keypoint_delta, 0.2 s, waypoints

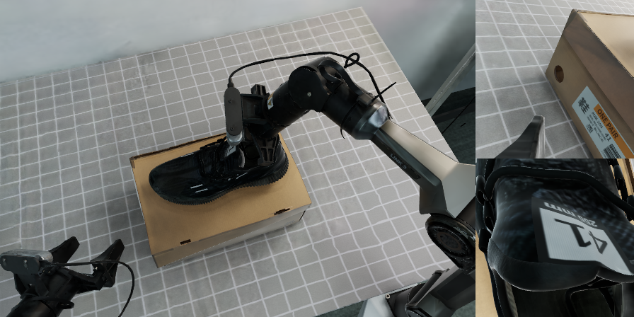R 9 595 354, -45 89 12, -7 -17 98, 6. L -255 649 163, 32 45 83, 92 -36 -15, 98. Camera 810, 0 89 46, 100 0 0

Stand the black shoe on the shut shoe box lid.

R482512500500500505499501492 L500500500504499499496502501
